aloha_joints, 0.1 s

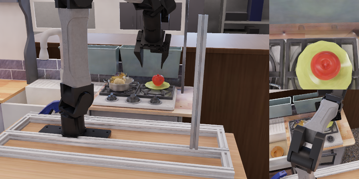R joints -35 92 75 -46 -20 -29, 314 -174 126, 55 3 -84, -1 -100 -3, 66. Camera -677 -299 379, 93 17 -33, 18 -98 0
[-0.610, 1.602, 1.310, -0.799, -0.342, -0.508, 0.89]

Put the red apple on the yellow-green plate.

[-0.622, 1.568, 1.309, -0.799, -0.354, -0.526, 0.89]
